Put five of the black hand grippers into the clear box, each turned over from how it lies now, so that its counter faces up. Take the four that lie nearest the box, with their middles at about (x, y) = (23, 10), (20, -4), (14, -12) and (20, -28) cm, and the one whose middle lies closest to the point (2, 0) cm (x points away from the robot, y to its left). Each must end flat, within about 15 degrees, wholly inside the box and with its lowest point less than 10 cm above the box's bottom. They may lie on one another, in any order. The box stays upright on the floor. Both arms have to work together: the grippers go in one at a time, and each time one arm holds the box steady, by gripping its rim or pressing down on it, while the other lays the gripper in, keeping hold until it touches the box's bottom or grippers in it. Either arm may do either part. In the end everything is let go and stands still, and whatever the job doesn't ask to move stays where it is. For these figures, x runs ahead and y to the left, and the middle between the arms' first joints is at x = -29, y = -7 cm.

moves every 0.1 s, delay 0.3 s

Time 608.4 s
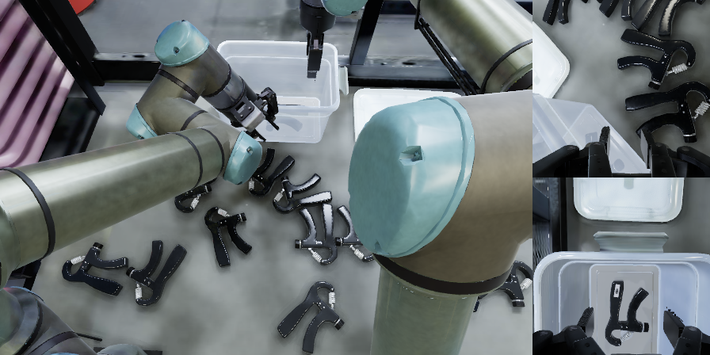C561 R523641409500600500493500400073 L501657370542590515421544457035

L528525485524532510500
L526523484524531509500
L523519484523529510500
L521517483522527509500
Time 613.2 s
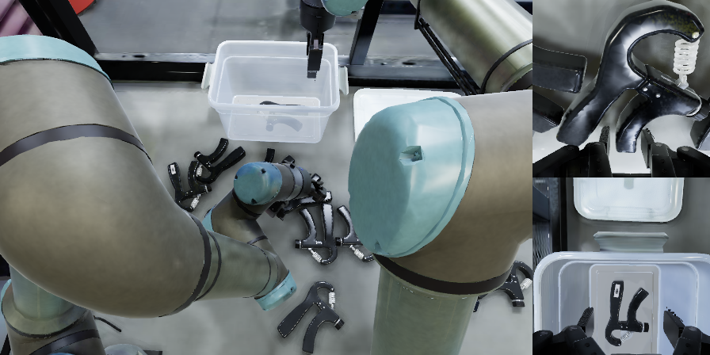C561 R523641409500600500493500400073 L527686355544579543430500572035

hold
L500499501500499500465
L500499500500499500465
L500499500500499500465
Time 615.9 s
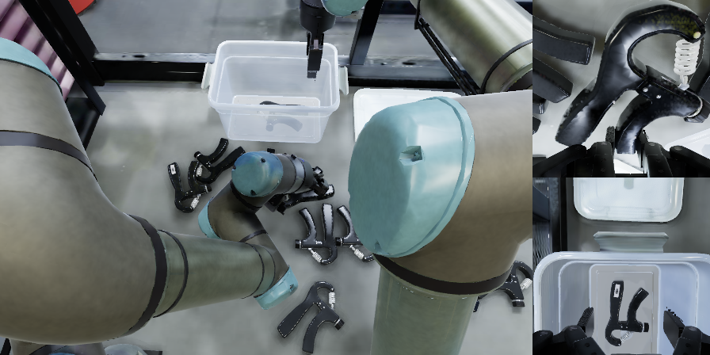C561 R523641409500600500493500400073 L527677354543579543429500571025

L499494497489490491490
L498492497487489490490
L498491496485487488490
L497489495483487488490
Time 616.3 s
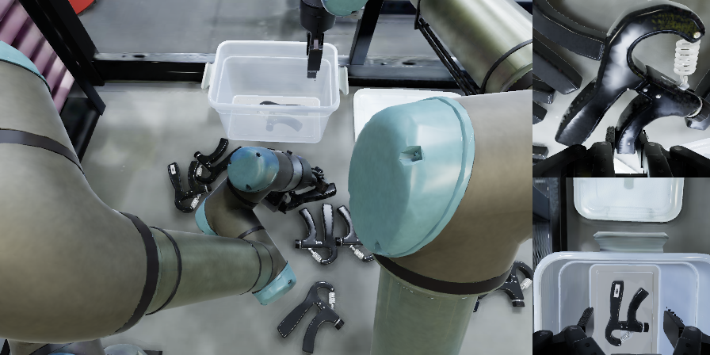C561 R523641409500600500493500400073 L527676354547580539424514564025

L497487494481485486490
L496484494479484486490
L496483494477483486490
L496481493476483486490
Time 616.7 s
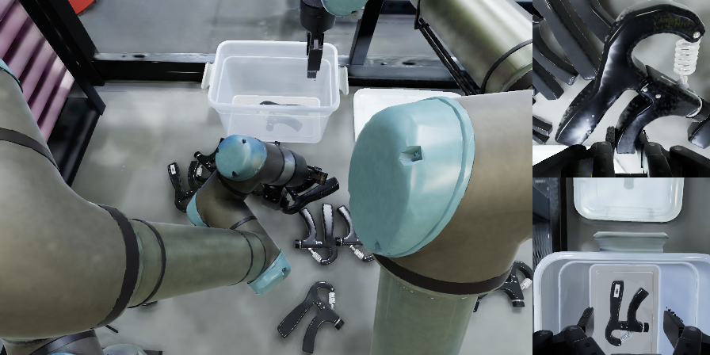C561 R523641409500600500493500400073 L526672352553579531419537545025

L495479492475482485490
L494476491473481485490
L493475491472481486490
L493472490471482487490
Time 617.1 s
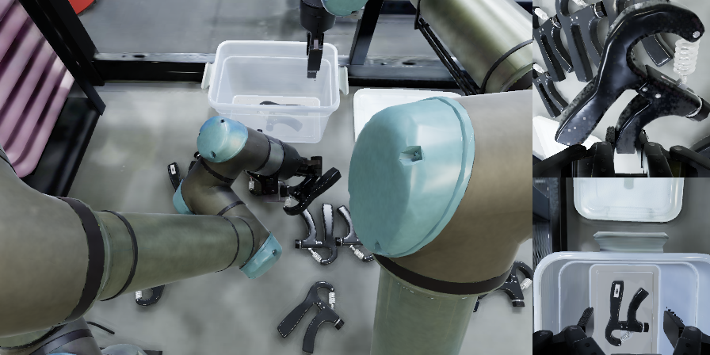C561 R523641409500600500493500400073 L524665349562576520421560513025

L492470490470482487490
L491468490469483487490
L490467490469483487490
L490466490469484488490
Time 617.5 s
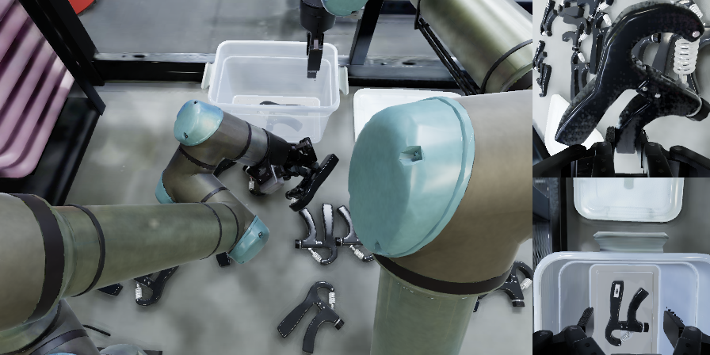C561 R523641409500600500493500400073 L522656346571570509434570472025

L489465489468485489490
L488465489468486490490
L487463490469487491490
L486464490470488492490
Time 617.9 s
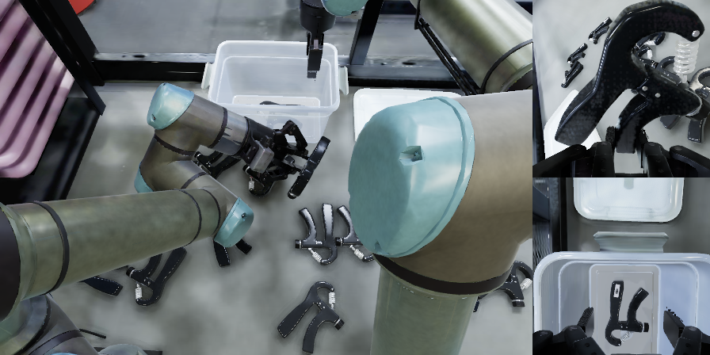C561 R523641409500600500493500400073 L518644342580560498454559434025

L486464490470490492490
L486465490471491492490
L486466490473492493490
L486468491475493495490
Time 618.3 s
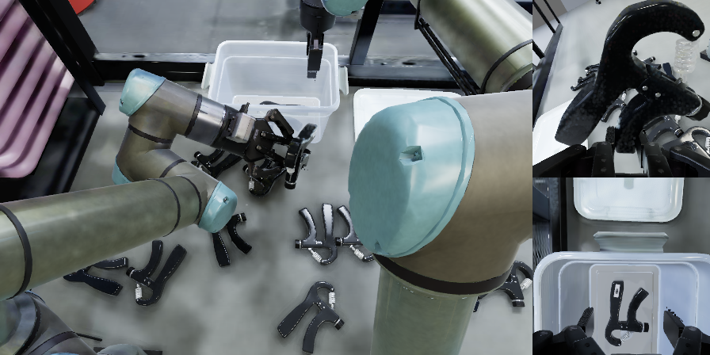C561 R523641409500600500493500400073 L513631338587549490471532410025

L487470491476494495490
L487472492478495496490
L488475492481496496490
L489478493483497497490
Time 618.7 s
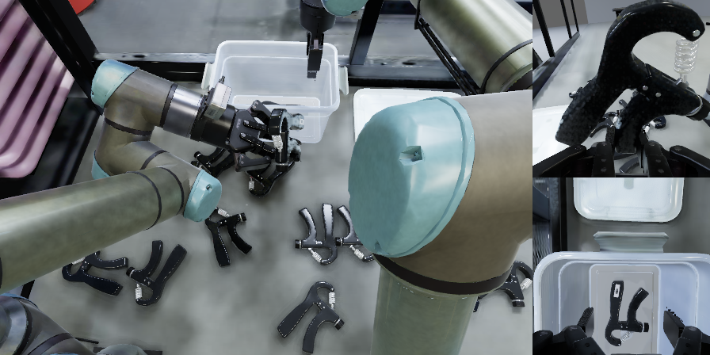C561 R523641409500600500493500400073 L508619335591538484481503402025

L491482494486498497490
L492485496488499498490
L494489497492499498490
L496493499495499499490
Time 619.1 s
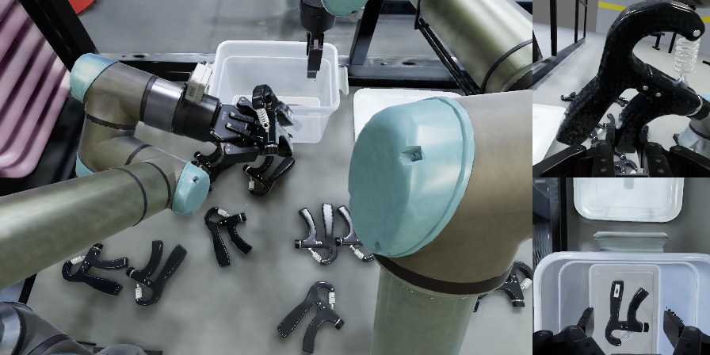C561 R523641409500600500493500400073 L504611332593530480485481403025

L499497499
hold
hold
hold
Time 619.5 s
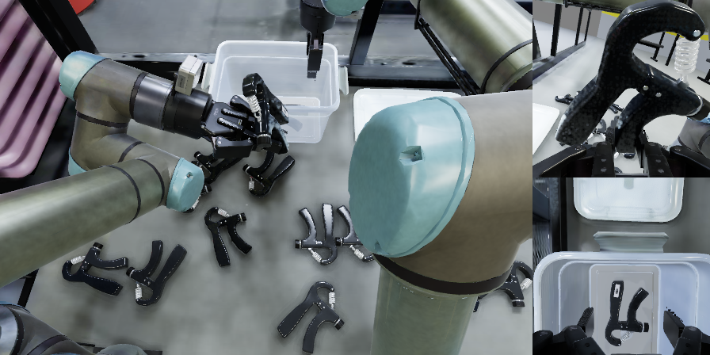C561 R523641409500600500493500400073 L503608331594527479486474404025

hold
R500499497500499501500
R500496486498497504500
R499490471495494509500
R498483455492491515500
R495477442491488520500
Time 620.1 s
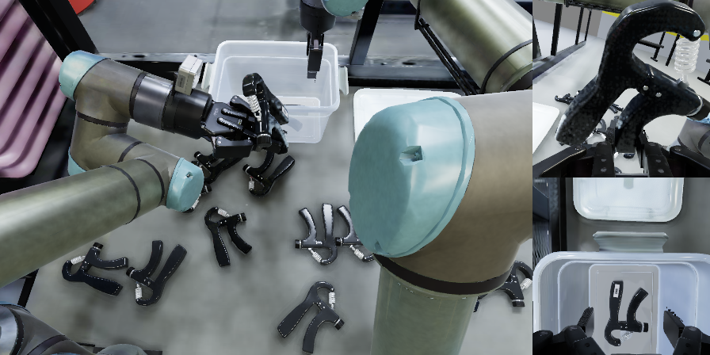C561 R523641408499600499494499400073 L503608331594527479486474404025

R492471432492487525500
R487465425494487528500
R483460422497488532500
R479455422500490534500
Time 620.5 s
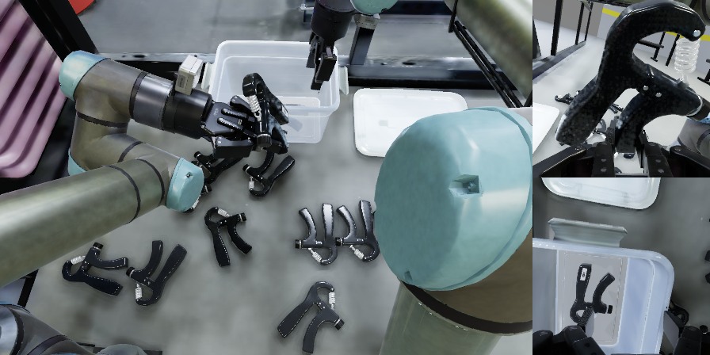C561 R521634388477596487509488401073 L503608331594527479486474404025

R477452427504493536500
R476452434507496535500
R477453443510499534500
R479457453512502531500
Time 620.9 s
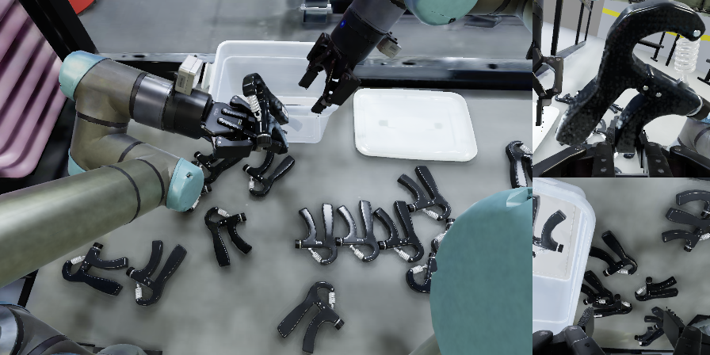C561 R514619361442579480526494404073 L503608331594527479486474404025

R482461463513505528500
R486467472513507523500
R491474480512507519500
R494482487510506513500
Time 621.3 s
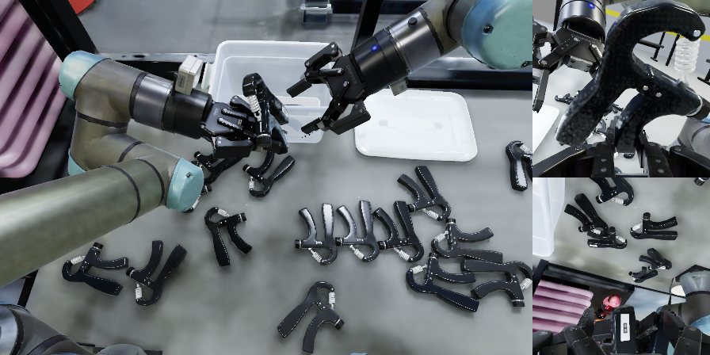C561 R506603342415552490522518404073 L503608331594527479486474404025

R497489493506504508500
R498495496503502503500
R500498499
hold
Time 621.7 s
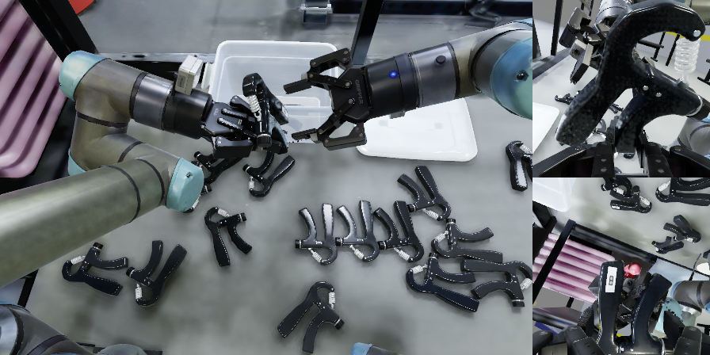C561 R504596337406535502510533406073 L503608331594527479486474404025

hold
hold
hold
R498498500 L501499500
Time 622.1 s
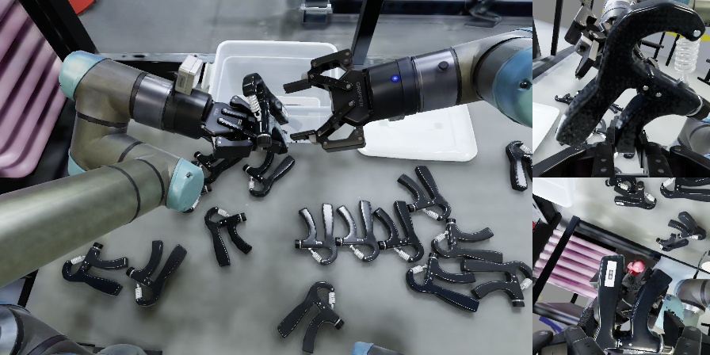C561 R504595336406534503509534406073 L503608331594527479486474404025

R497497500 L503498500
R496496500 L504497500
R496497500 L504497500
R496497500 L503497500
R497498500 L502498500
R497498499 L502498501
R497498499 L502498501
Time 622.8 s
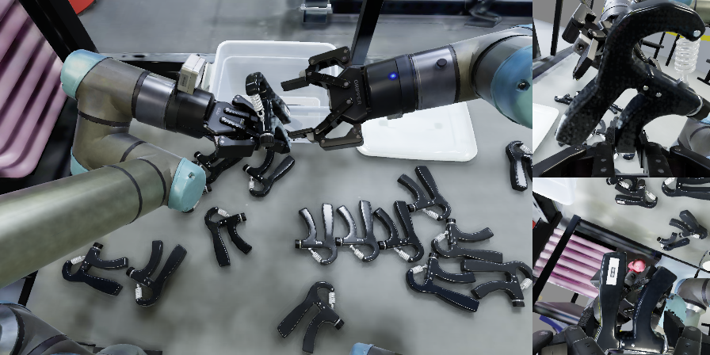C561 R502594337406534503509534406073 L504607331594527479486474404025

R497497499 L503497501
R497498500 L503498500
R497498500 L503498500
R497498500 L502499500
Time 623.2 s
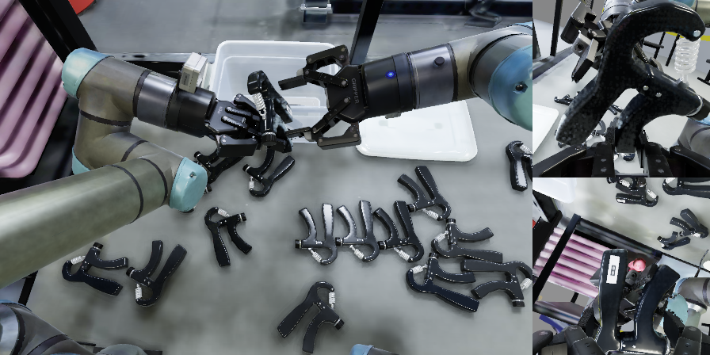C561 R502594336406534503509534406073 L505607331594527479486474404025

R498498500 L502499501
R498498500 L502499501
R498498500 L502498501
R497498500 L502499500
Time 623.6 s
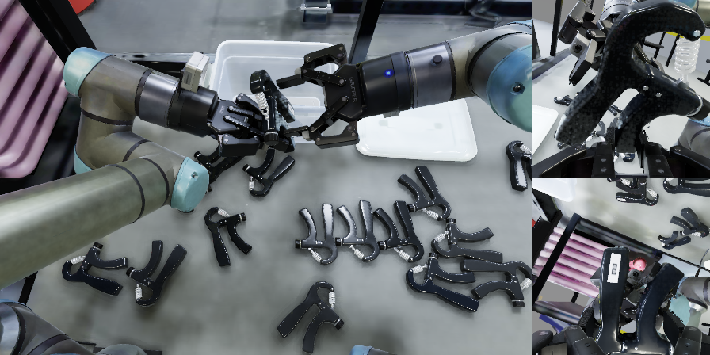C561 R501593337406534503509534406073 L506606331594527479486474404025

R497497500501500499500 L502499500
R497497499 L503498500
R498498499 L502498501
L502499501
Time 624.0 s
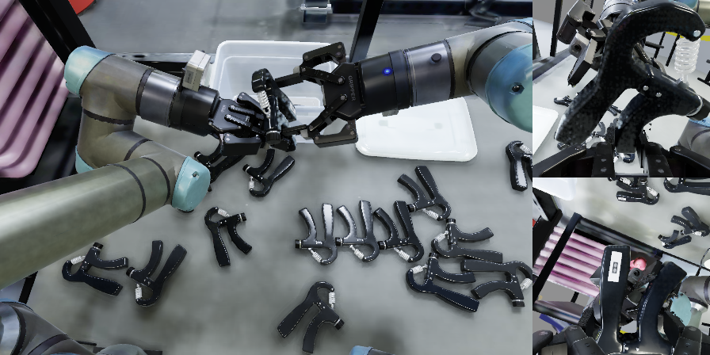C561 R500593337406535503509534406073 L506606331594527479486474404025

hold
hold
hold
hold
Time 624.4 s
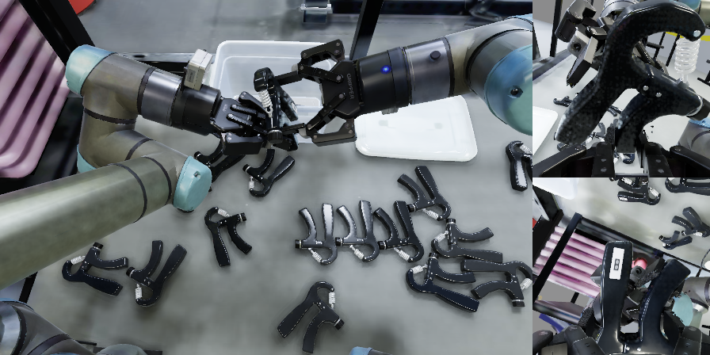C561 R500592337406535503510535407073 L507605331594527479486474404025

R499500499500500500460
R499501499499500500460
R499501500499500500460
R500501499499500500460
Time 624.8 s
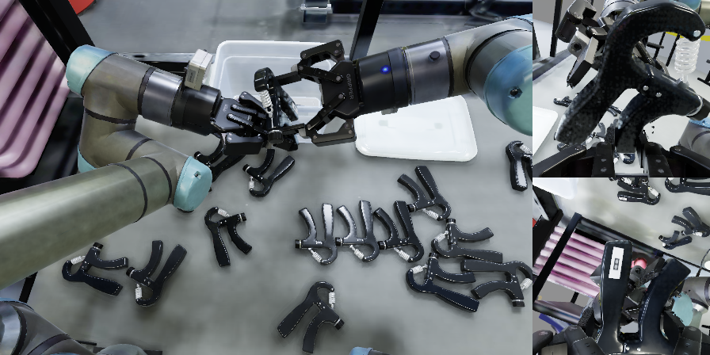C561 R500592337406535503510535407072 L507605331594527479486474404025

R500501499500500500460
R500500499500500500460
hold
hold
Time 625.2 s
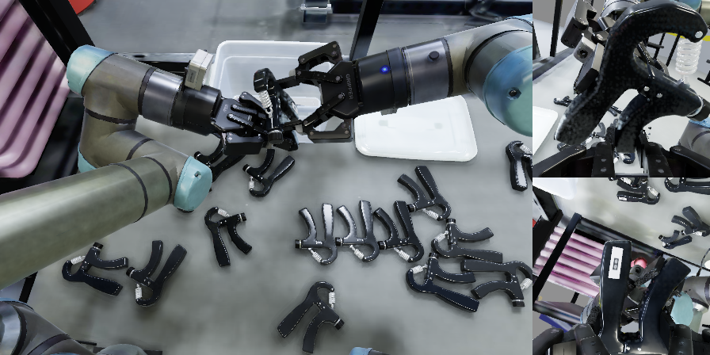C561 R500592337406535503509534407061 L507605331594527479486474404025

L499499500500500500514
L499499500500500500511
R505497499 L494496500500500500511
R510493500 L489492501500500500506
R515490501 L485489500
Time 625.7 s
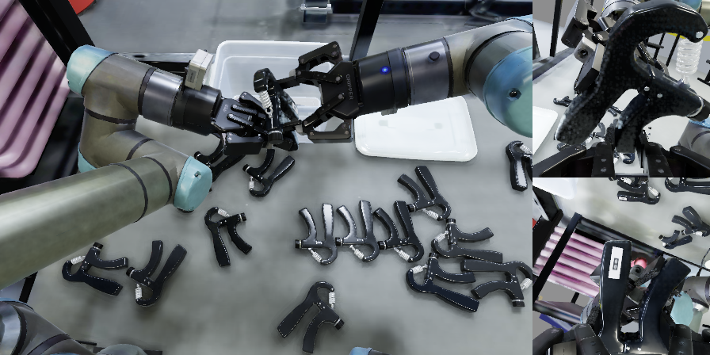C561 R500592336406535503509534406061 L507606331594527479486474405029

R515490501 L486489500
R514491500 L486490500
R509494501 L491494500
R504497501 L496497500
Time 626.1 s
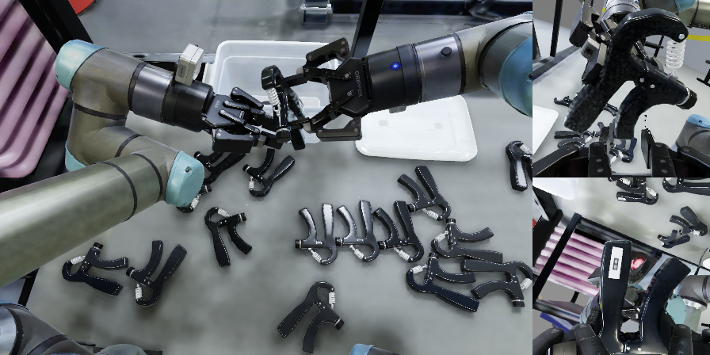C561 R504590336406535503510534406061 L503603331594527479486473405035

hold
hold
hold
R501501502500499499490
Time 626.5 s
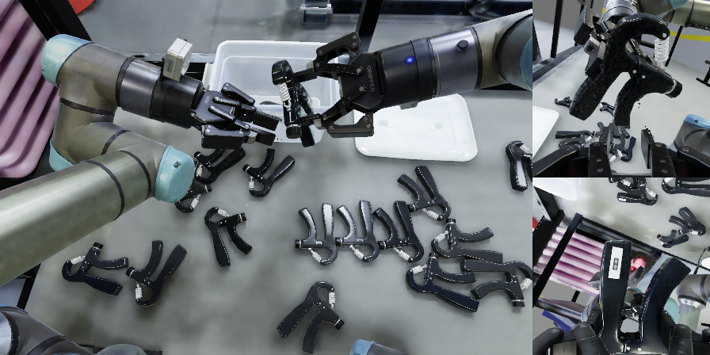C561 R506588336406535503510534406061 L501601331594527479486474405035

R501504504497498496490
R502510509494496492490
R503515514491495488490
R505522522490494485490
R507528529488494481490
R509534538488495477490
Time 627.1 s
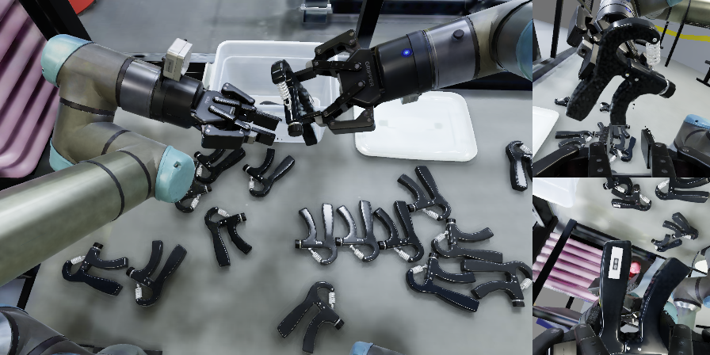C561 R506591339410543497516527405061 L501601331594527479486474405035

R510539546488497473490
R510543555491500471490
R509546563493504469490
R507546569496507469490
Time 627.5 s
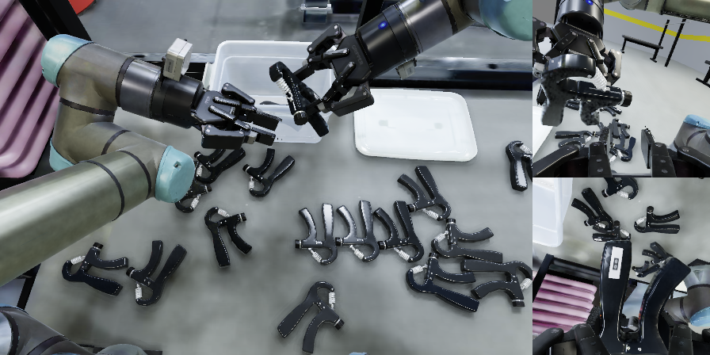C561 R510602351425564484527507404061 L501601331594527479486474405035

R504545573498509470490
R501543574501511472490
R497540571504512475490
R494536566506513478490
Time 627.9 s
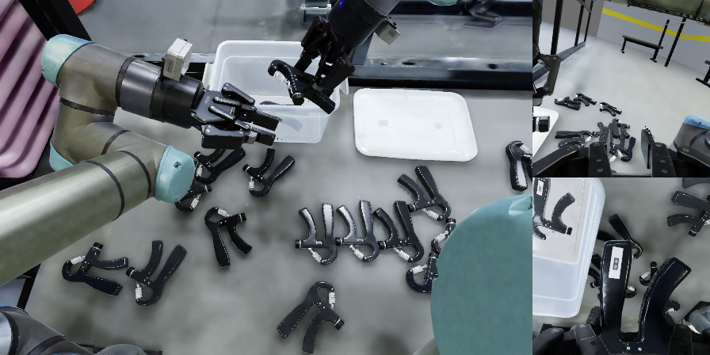C561 R513618375453587483519491402061 L501601331594527479486474405035

R492530559507512482490
R492524549507511485490
R492517537506508490490
R494511522503505494490
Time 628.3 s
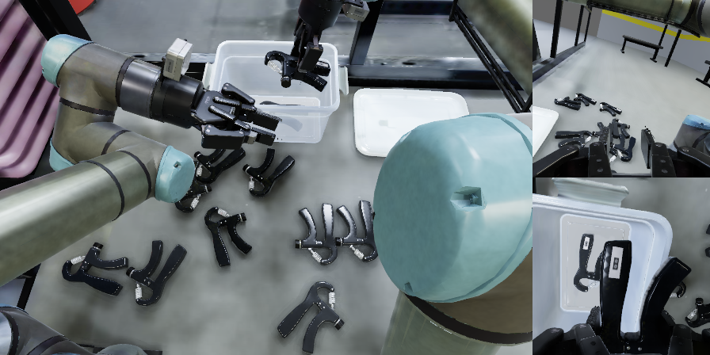C561 R511631400478597494501494400061 L501601331594527479486474405035

R497505510501502498490
R499502502
hold
hold
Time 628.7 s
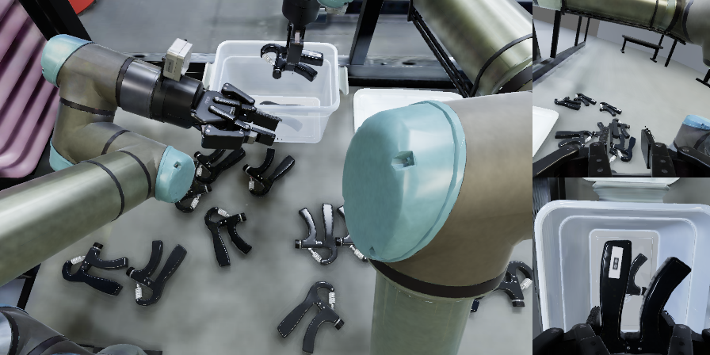C561 R509636410488599501494500400061 L501601331594527479486474405035

hold
L500503506501499501500
L501511522504497505500
L500523545507495510500
L497535565510494516500
L489546576512494521500
L480552580513496526500
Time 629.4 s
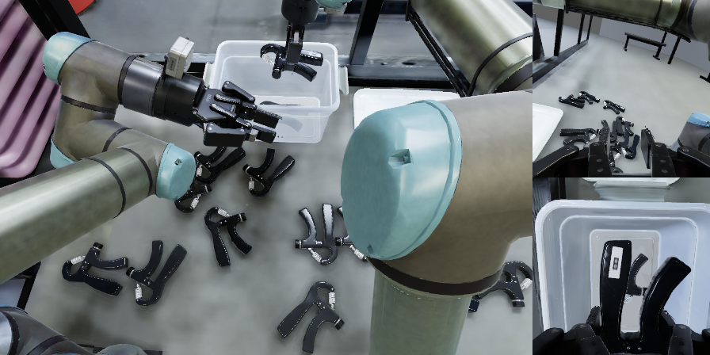C561 R509636410488599500494500400061 L501604338593533483490477403035

L470555577513499528500
L462553570511502529500
L457549558509505527500
L457540546506506525500
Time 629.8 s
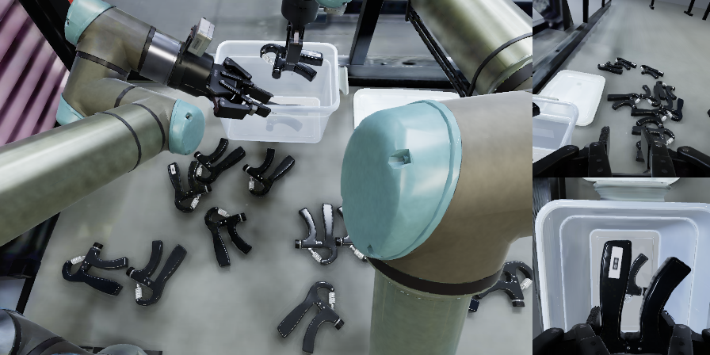C561 R509636410488599500494500400061 L495622365580560494500491400035

L463530532504506519500
L475518519502504512500
L488509509501502505500
L496503503
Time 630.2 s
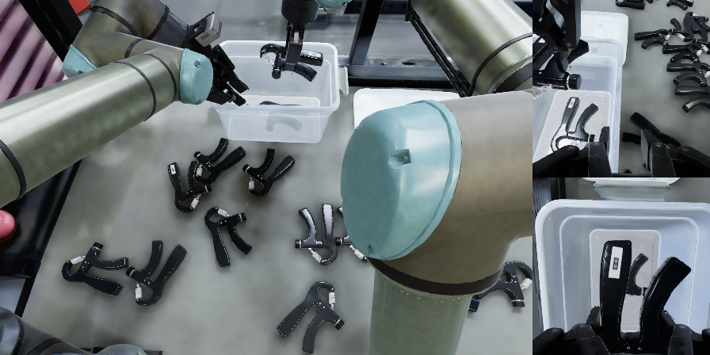C561 R509636410488599500494500400061 L481637383557582496495499400035

L499501501
hold
hold
hold
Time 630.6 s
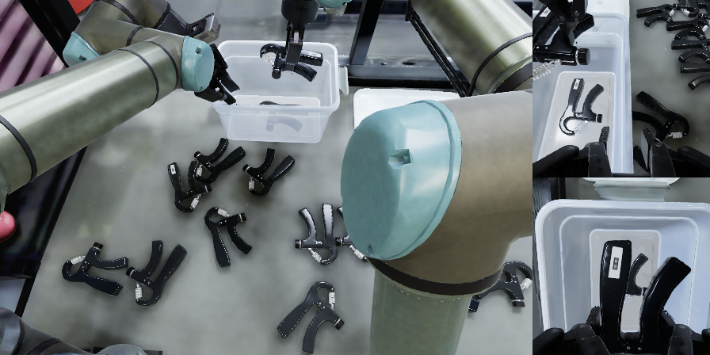C561 R509636410488599500494500400061 L478639385553585496493500400035

hold
L500504500
L500508499
L500510499
L500509498
L500508499
L500507498
L500506499
L500506498
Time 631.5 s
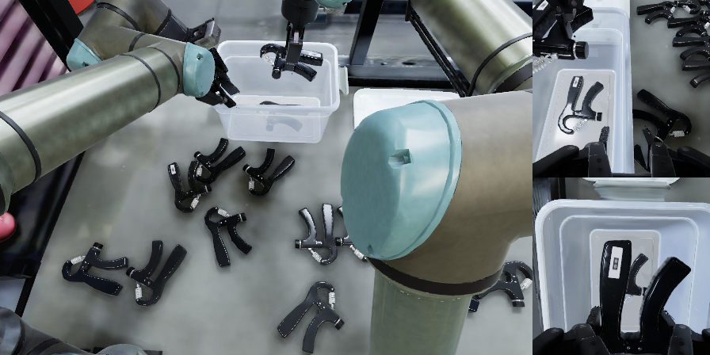C561 R509636410488599500494500400061 L477642384553585496493500400035

L500505499
L501505499
L501504500
L501504499
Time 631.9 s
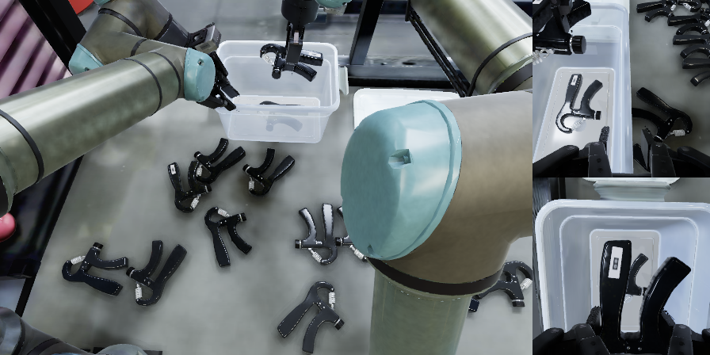C561 R509636410488599500494500400061 L477644384553585496493500400035

L500504499
L500504499
L500504500
L501504500
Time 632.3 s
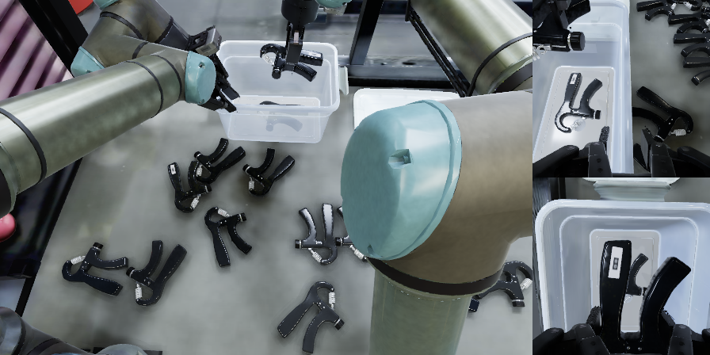C561 R509636410488599500494500400061 L477645384553585496493500400035

L501503500
L500503499
L500503499
L500504499
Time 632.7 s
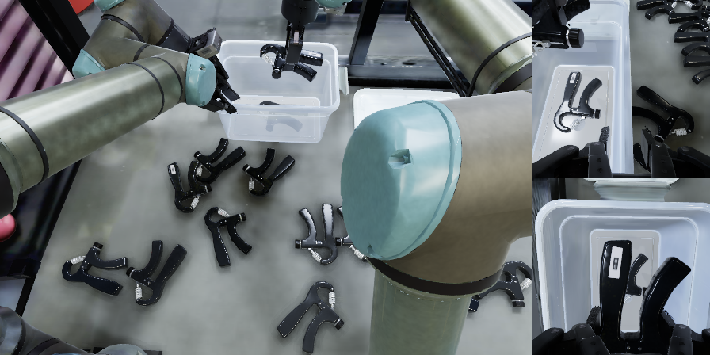C561 R509636410488599500494500400061 L477646384553585496493500400035

L501504500
L501504500
L500503500
L500502499
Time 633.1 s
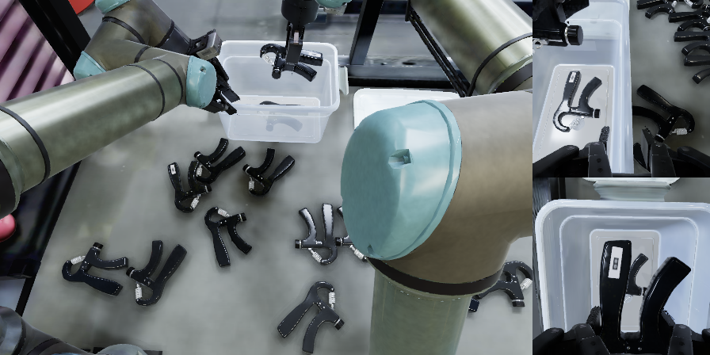C561 R509636410488599500494500400061 L477647384553585496493500400035

hold
hold
hold
hold
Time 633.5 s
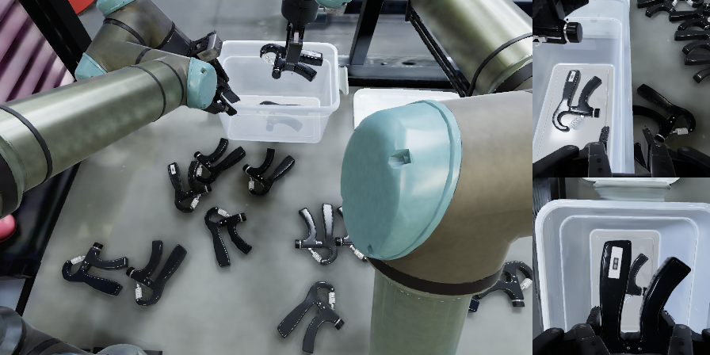C561 R509636410488599500494500400061 L477648384553585496493500400035

L501500499500499501465
L501500499500499501465
L501499499500499501465
L501498500500500500480
L501498500500500500488
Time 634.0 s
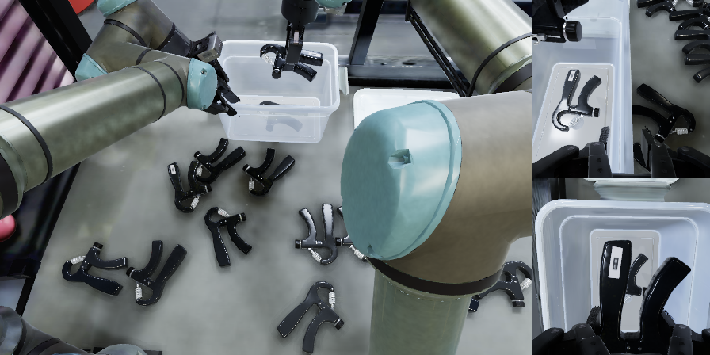C561 R509636410488599500494500400061 L478648384552585496494500400020

L501499500500500500489
L500499500500500500489
hold
R499511502
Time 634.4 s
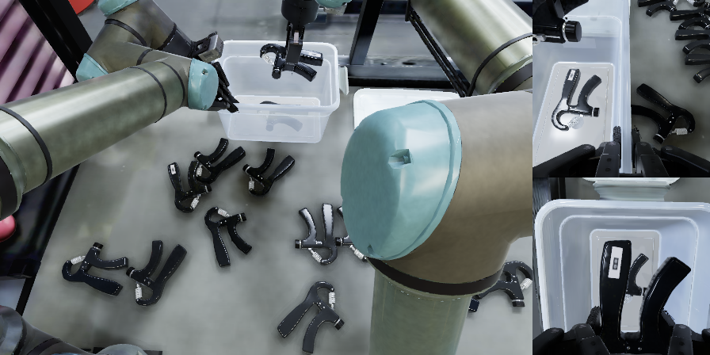C561 R509636410488599500494500400061 L478648384552585496494500400012

R495541506500502500490
R491577507500503501490
R489599504500504501490
R490595499499503502490
R493568496
R496533497
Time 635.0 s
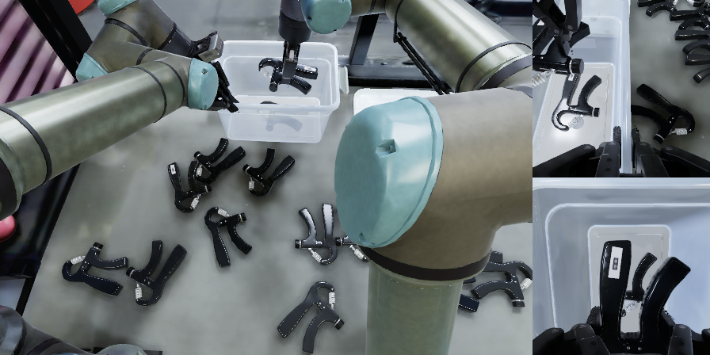C561 R507658412487599501491500400061 L478648384552585496494500400012

R499509499
hold
hold
hold
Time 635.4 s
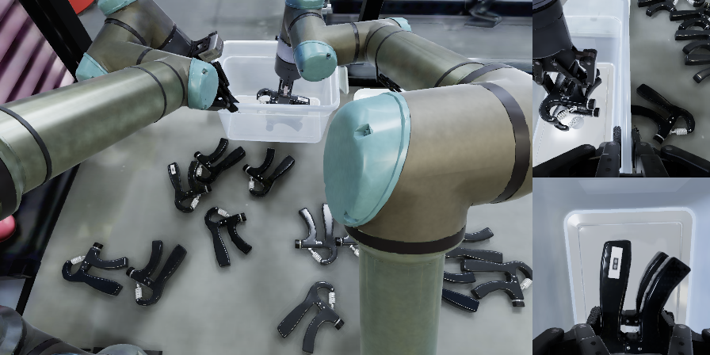C561 R505675411486599500489499401061 L478648384552585496494500400012

hold
R500502500
R500504500501501500490
R500505500
R500505500
R500504500
R500505500
R500504500
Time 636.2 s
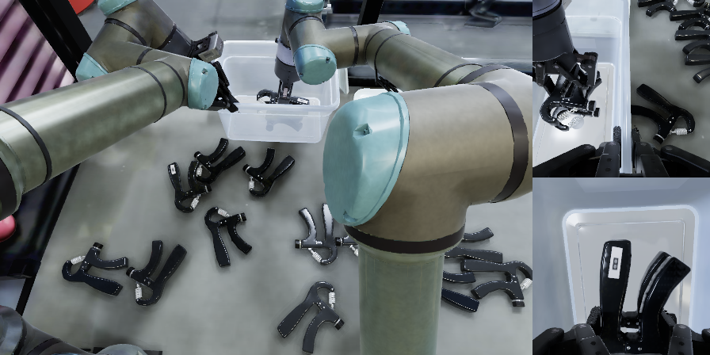C561 R505676411486599501488500401061 L478648384552585496494500400012

R500504499
R500503499
R500503499
R500503500
